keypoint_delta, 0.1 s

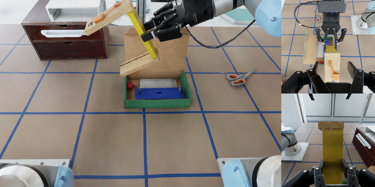R 18 246 435, -88 47 0, -2 -4 100, 44. L -62 118 425, 47 88 5, 3 4 -100, 72. Camera 577, 2 76 65, 100 -2 0

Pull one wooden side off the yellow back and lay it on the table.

R500501500499499539501503459 L506513500500500496499500505
